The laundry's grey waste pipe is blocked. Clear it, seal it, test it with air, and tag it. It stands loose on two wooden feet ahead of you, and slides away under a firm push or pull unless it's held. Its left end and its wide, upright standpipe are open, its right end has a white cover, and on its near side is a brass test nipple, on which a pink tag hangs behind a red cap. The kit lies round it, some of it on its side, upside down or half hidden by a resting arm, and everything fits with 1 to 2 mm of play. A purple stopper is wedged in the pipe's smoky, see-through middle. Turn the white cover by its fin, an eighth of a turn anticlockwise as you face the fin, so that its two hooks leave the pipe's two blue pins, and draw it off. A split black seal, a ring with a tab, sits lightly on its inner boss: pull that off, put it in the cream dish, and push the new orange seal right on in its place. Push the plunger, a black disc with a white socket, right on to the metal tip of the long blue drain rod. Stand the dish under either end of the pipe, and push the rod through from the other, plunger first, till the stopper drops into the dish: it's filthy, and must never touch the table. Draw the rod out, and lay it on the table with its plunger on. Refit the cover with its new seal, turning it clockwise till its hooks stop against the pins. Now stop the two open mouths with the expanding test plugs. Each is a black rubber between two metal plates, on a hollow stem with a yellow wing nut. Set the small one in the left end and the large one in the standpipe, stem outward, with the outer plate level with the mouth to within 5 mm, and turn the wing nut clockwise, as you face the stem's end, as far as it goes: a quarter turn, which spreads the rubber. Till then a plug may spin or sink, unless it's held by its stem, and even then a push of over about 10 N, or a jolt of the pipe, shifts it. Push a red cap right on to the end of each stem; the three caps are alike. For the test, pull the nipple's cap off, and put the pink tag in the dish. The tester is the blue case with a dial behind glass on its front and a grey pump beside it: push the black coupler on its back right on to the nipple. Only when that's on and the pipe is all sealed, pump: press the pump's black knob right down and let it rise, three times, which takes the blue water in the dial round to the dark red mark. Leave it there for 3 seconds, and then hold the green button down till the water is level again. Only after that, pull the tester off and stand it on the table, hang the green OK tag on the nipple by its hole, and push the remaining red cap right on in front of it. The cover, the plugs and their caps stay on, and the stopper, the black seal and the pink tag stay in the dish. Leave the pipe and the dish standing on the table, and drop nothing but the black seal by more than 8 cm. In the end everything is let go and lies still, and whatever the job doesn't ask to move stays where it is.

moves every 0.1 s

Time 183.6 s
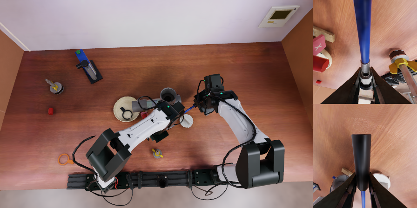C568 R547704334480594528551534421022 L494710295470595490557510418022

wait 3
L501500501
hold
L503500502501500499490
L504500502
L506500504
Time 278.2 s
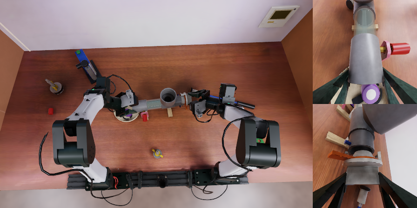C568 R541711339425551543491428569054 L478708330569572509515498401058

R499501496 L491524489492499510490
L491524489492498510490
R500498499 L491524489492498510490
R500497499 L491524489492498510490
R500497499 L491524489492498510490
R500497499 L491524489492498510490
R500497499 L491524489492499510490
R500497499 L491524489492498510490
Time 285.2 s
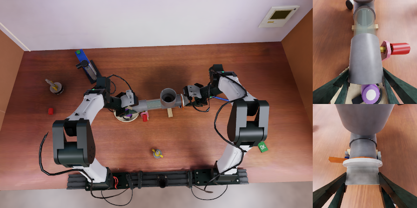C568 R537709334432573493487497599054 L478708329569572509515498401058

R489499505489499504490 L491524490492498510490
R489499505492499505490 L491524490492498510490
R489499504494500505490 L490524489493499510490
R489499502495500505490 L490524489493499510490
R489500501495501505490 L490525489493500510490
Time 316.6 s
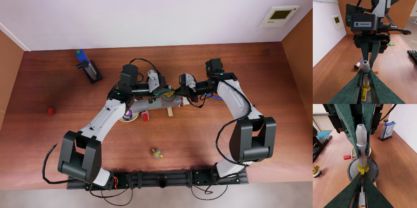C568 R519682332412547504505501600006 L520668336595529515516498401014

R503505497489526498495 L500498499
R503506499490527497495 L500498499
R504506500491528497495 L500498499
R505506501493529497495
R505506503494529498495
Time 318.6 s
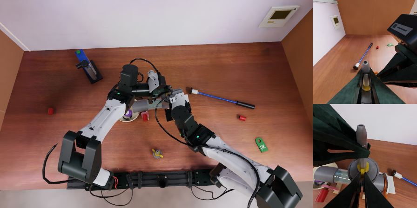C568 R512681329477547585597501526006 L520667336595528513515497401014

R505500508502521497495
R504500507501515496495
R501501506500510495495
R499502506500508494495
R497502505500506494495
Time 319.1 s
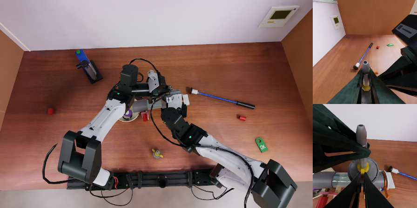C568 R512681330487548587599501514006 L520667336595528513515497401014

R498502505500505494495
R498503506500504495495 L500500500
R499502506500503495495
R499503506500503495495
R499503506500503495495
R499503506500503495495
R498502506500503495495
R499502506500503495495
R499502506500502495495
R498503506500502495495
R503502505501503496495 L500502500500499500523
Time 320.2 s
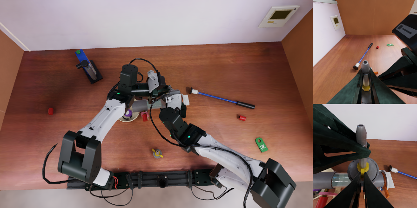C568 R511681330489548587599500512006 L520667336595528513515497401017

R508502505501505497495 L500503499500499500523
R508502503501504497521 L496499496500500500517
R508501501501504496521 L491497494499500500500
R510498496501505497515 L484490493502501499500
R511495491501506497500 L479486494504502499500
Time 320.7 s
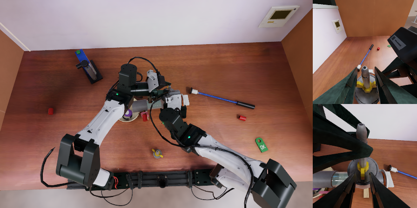C568 R512681328489549587599500513026 L519663335595527515515502401036

R510488484504503493500 L471497496502503502540
R509483480507499489500 L467507499501503505540
R504481482512490479500 L468512502503503510528
R500482486516483470500 L470512504505503514510
R497483491521478465500 L470517506504504519505
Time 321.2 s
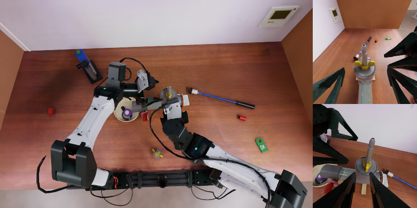C568 R510673320481538590595486526026 L507666333591540511514496401084

R495484493523476463500 L467526510501504523500
R491484491525473462500 L459539511497505530500
R486484490526471462500 L453547509494506536500
R484487489527470462500 L445551508491507541500
R484490489528469463500 L438553506488507545500
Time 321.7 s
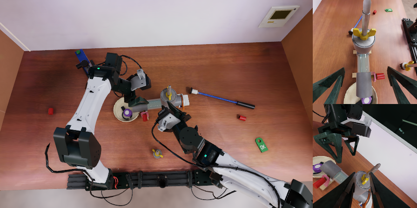C568 R507665316457518588569444545026 L492678332566575498512486402084

R483509489528469464522 L439552505486506544500
R482526489529469464522 L441551503485505542500
R482549488528469464511 L457546500487504531500
R482563487528470464500 L472542497488503521500
R483570486528470464500 L485532495491502511500
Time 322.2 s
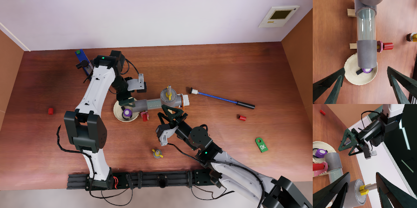C568 R503675314431508572526410536048 L476694333530594484515479403084

R485571484529470465500 L493525494493501505500
R486568485530470466500 L497519493494501502500
R488568486530471467500 L498518491493500501500
R488562493524477472500 L499517489492500501500
R489556499518483477500 L499516489492500501500
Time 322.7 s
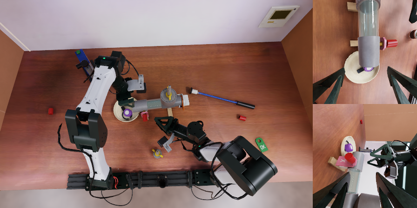C568 R499700310414519547482402507048 L475696334527595484515479403084

R487538505511490486500 L499516489492500501500
R485520513508495493500 L499516490492500500500
R488508514506499497500 L498516490492500500500
R492505512503501498500 L498516490492500500500
R495504509502501498500 L499516490492500500500
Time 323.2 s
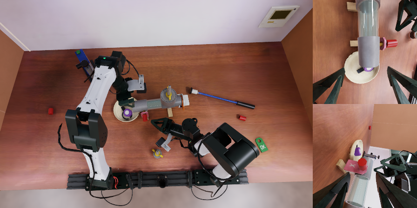C568 R496706311412523541475403499048 L475696334527595484515479403084

R496504509502502498500 L499516490492500500500
R497505508501502498500 L498516490492500500500
R497506508 L498516490492500500500
R498506509501502498500 L499516490492500500500
R498506509501502498500 L499516490492500500500
R498506509501502498500 L498516490492500500500
R498506509501502498500 L498516490492500500500
R498506509501502498500 L498516490492500500500
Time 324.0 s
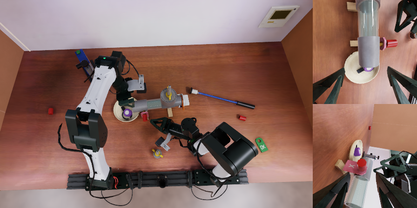C568 R495706312412523541474403498048 L475696334527595484515479403084

R499504507 L499516490492500500500
R501502505 L498516490492500500500
R501502504 L499514491493500500500
R501502503 L499513492494500500500
R501502503 L499513492494500500500
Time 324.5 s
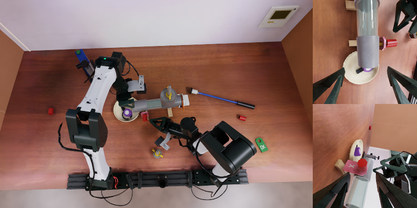C568 R494707312412523541474404497048 L475697333527595483515478404084

R501502503 L499512492494500500500
R501502503 L499511493494500500500
R501502503 L499511493494500500500
R501502502 L499511493494500500500
R501501502 L499511494495500500500
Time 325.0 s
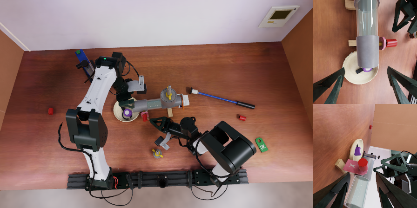C568 R495707313412523542473404497048 L475697333527595482515478404084

L499511494495500500500
L499511493494500500500
L499511493494500500500
L499511494494500500500
L499512494495500500500
L499511495495500500500
L499511493494500500500
L499511493494500500500
L499511494495500500500
L499511494495500500500
L499511493494500500500
L499511493494500500500
L499511494494500500500
L499511494495500500500
L499511495495500500500
L499511494495500500500
L499511493494500500500
L499511493494500500500
L499511494495500500500
L499511494495500500500
L499511493494500500500
L499512493494500500500
L499512494494500500500
L499512494494500500500
L499512494494500500500
L499511494495500500500
L499511495495500500500
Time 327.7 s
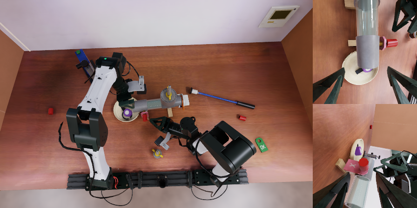C568 R495707313412524542473404498048 L475697333527595481515477404084

L499509495495500500500
L499508495496500500500
L499508496496500500500
L499507495496500500500
L499507495496500500500
L499507496497500500500
L499507496497500500500
L499507495496500500500
L499507494496500500500
L499507495496500500500
L499507495496500500500
L499507496497500500500
L499507496497500500500
L499507495496500500500
L499506494496500500500
L499507495496500500500
L499507496497500500500
L499507495497500500500
L499507495496500500500
L499506494496500500500
L499506496497500500500
L499506496497500500500
L499506496497500500500
L499506496497500500500
L499506496497500500500
L499506496497500500500
L499506496497500500500
L499505497
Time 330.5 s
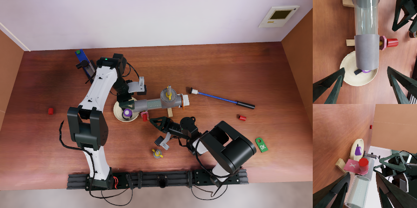C568 R495707313412524542473404498048 L475699332527594479515475404084

L499503498
L499502498
L499502498
hold
hold
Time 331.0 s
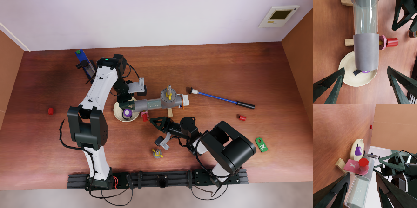C568 R495707313412524542473404498048 L475700332526594478515474405084

hold
R497501503500501500500 L503499499501500499500
R493502505501502499500 L506498499502499499500
R486504509 L507505497
R479508509 L510510496
R478513508498500497500 L511511494
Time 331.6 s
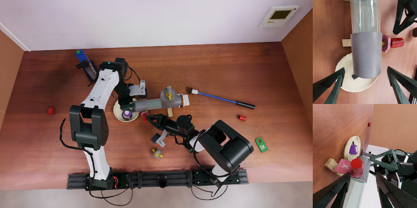C568 R490705317413521544474404495048 L475706330526594477514473405084

R480517505497500497500 L511508495
R486515502497500498500 L509501497503499498500
R491514500497499498500 L507496499503499498500
R495512499497499498500 L506491500503498498466
R497511498497499498500 L506488502503498498466
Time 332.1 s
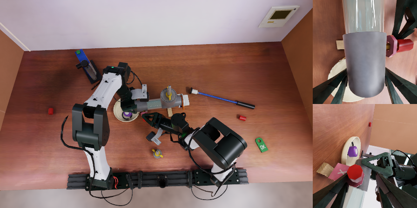C568 R486706319413522544473404495048 L477711328526594476514472405063

R498512496497499498500 L506487502503498498484
R498512496497499498500 L506487502504499498493
R498512496497499498500 L506487503504499498493
R498512496497499498500 L506487502504499498493
R498512496497499498500 L506487502504499498490
R498512496497499498500 L506487502504499498490
R498509497 L505493501502499499490
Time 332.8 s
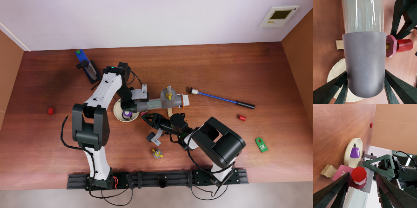C568 R485708318413524543472404496048 L477711328526594476514472405058

R499505498 L503497501501499500490
R499502499 L503498501
L501501500500499502490
L499504499499499503490
L498506499499499504490
L498506498499499504490
L497509497498500504490
L496512496497500505490
L496512496497500505490
L496512496497500505490
L496513496497500505490
L496513496497500505490
L496513496497500505490
L496513496497500505490
L496513496497500505490
L496513496497500505490
L496513496497500505490
L496513496497500505490
L496513496497500505490
R500500500500500500463 L497512496497500505490
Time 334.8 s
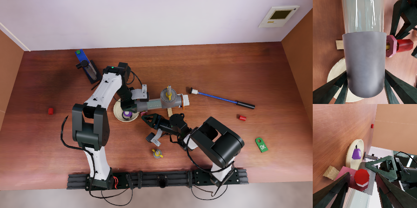C568 R485709317413525542471404497038 L476711328526594476514472405058

R500500500500500500463 L497513496497500505490
R500500500500500500483 L496513496497500505490
R500499500501500501489 L497512496497500505490
R500498500501500501489 L497513496497500505490
R501500500500500500489 L497512496497500505490
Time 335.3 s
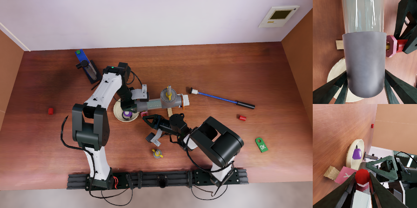C568 R485709317413525543471404497023 L476711328526594476514472405058

L497512496497500505490
L497512496497500505490
L497512496497500505490
L497512496497500505490
L497512496497500505490
L497512496497500505490
L497512496497500505490
L497513496497500505490
R503497498501501501490 L497512496497500505490
R506496494 L497512496497500505490
R506496490 L497512496497500505490
R506496487 L497512496497500505490
R506497486 L497512496497500505490
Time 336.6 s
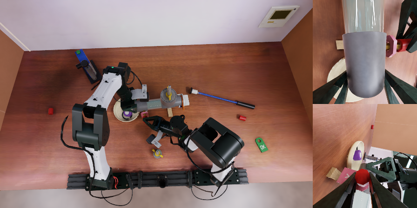C568 R486710315413525542471404497023 L477711328526594476514472405058

R506497485 L497512496497500505490
R505496485 L497512496497500505490
R504495485 L497512496497500505490
R503493489 L497512496497500505490
R502494491 L497512496497500505490
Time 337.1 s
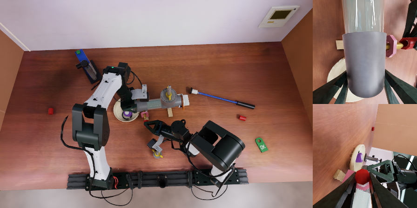C568 R487710311413526543470405498023 L477711328526594476514472405058

R501494490501499502490 L497512496497500505490
R501495489 L497513496497500505490
R501496490 L497513496497500505490
R501496491 L497512496497500505490
R501496493 L497512496497500505490
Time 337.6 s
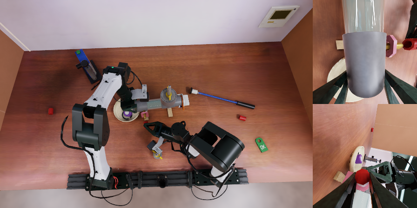C568 R487710309413525542471404497023 L477711328526594476514472405058

R502496495 L497512496497500505490
R500497497500499501490 L497512496497500505490
R498499498 L497512496497500505490
R497499499500499500490 L497512496497500505490
R498499499 L497512496497500505490
R498498499 L497512496497500505490
R498497500 L497512496497500505490
R497497499 L497512496497500505490
R497497500 L497512496497500505490
R497497500 L497512496497500505490
R497497500 L497512496497500505490
R498497499 L497512496497500505490
R498497499 L497512496497500505490
R498497499 L497513496497500505490
R498497499 L497513496497500505490
R498497499 L497512496497500505490
R498497499 L497512496497500505490
R498497499 L497512496497500505490
R498497500 L497512496497500505490
R498497500 L497512496497500505490
R498497499 L497512496497500505490
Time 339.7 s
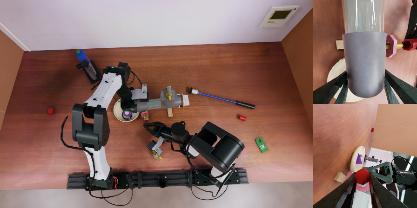C568 R486710309413526542471404498023 L477711328526594476514472405058

R499497499 L497512496497500505490
R499497499 L497513496497500505490
R499497499 L497512496497500505490
R499497499 L497513496497500505490
R499498499 L497512496497500505490
R499497499 L497512496497500505490
R499498500 L497512496497500505490
R499497500 L497512496497500505490
R501487503496501503490 L498501501500499502490
R503476507492502506490 L499490505503498500490
R506458512486505509490 L499489506503498500527
R509448515480507511490 L500488507504499499527
R511439517477509513490 L499488507504499500517
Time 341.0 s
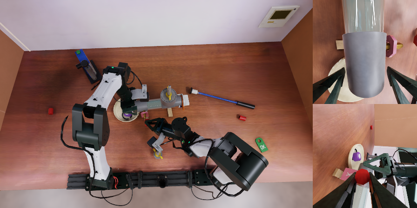C568 R489702310415532542473405517023 L477711328526594476514472405083

R512434518475510514490 L498488506503500500500
R513431519472510514490 L495483507502500500500
R514428520470511514490 L493478508501501501500
R514426522469512515490 L493473513503501500500
R514426522468512515490 L491474515504501500500
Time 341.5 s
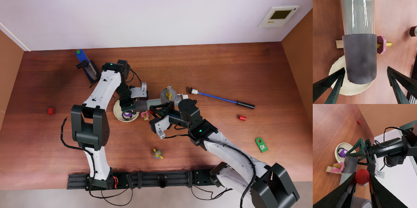C568 R495678317420541543489419558023 L476705328525593474513470406084

R514426522467512515490 L491479514504500500500
R515424522468512515490 L492483513503500501500
R515428521467512516490 L494488510
R515438522466513515490 L494493509
R516468522461513515490 L494497508
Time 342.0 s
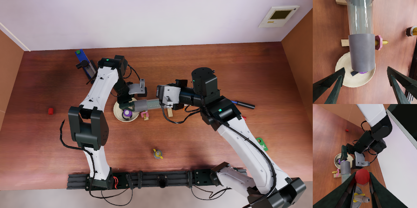C568 R502650324422548540514452586023 L475700329526593475513471405084

R518488523459514515490 L494498507
R520508522460513513490 L494498507
R520517522464513512490 L494498507
R514520517475509509490 L494498507
R509521512484505506490 L495498507
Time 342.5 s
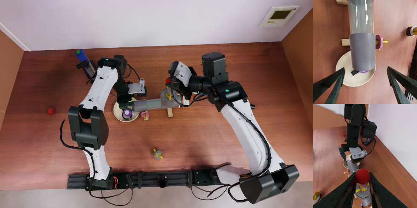C568 R510652331423555533536494593023 L474699330525594476513472405084

R504517506491502504490 L496499506
R502518503494500503490 L498499503
R501517502495500502490 L498499502
R502515501496500502490 L498499502
R502511502497499501490 L499499503
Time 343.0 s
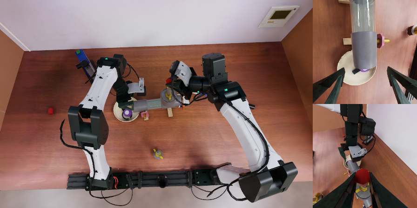C568 R510655331422554532537498593023 L474699331525594476514472405084

R502510501496499501490 L499499503
R502509501497499501490 L499500503
R502509501497499501490 L499500502
R502509501497499501490 L499500502
R502509501497499501490 L499500502
R502509501497499501490 L499500502
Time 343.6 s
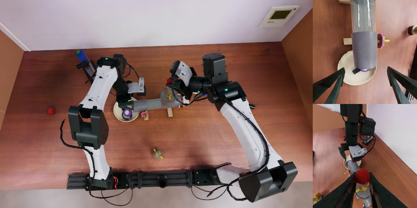C568 R510655331422554532537499593023 L474699331525594476514472405084

R501509501497499501490 L499499502
R500508500
R500505500
R500502500
R500502501
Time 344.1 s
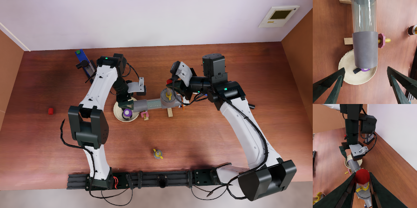C568 R510656331422554530537501593023 L474699331525594477514473405084

R500502501
R500502501
R500502501
R500502501
R500502501
R500502501
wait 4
R501501500
R501502500
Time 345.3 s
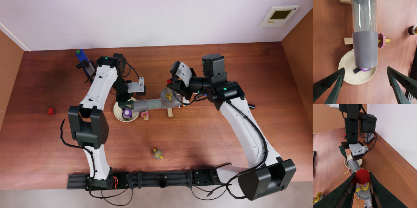C568 R510657331421554530537502593023 L474699331525594477514473405084

R502504501
R502505502
R502507502
R501508501
R500508500
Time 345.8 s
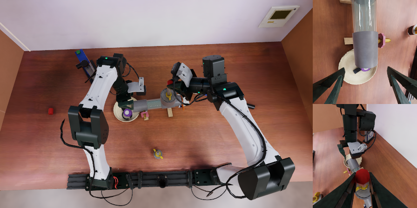C568 R511660332421554530537502593023 L474699331525594477514473405084

R500508500
R500509500
R500509500
R500508500
R501508500
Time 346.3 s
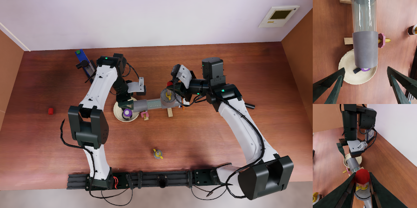C568 R511663332421553530536502593023 L474699331525594477514473405084

R502510500500501498490
R502511501499502497490
R502509501499502497490
R503511501499502497490
R503514501498502496490
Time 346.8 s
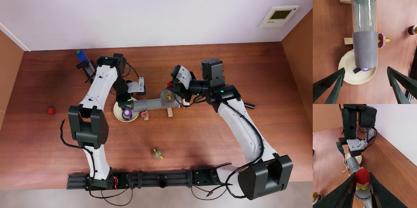C568 R511664332421553530536502593023 L474699331525594477514473405084

R504515501497503496490
R504516501497503496490
R504517501496503496490
R504517500496503495490
R503516500497503495490
R504516501497503495490
R504516501496503495490
R504516500496503496490
R504516500497503496490
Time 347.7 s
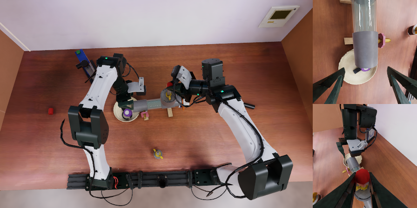C568 R511664332420552530536502593023 L474699331525594477514473405084

R504516500497503495490
R504516500496503495490
R504516500496503495490
R504516501496503495490
R503505500499502497490 L506493497501491499500
R502494500502501499490 L512485494502482498500
R501495500501501500520 L517472494506469498500
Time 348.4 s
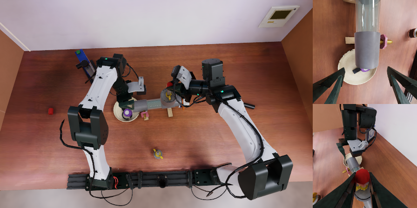C568 R511664332420552530536502593026 L474699332526594480522474406084

R501495500501501500520 L520457494510459497500
R503497499501500500513 L524445495514453497500
R505498497 L526444493514451496500
R512493494501499499500 L523452491513451495500
R517488490 L517460491512451496500
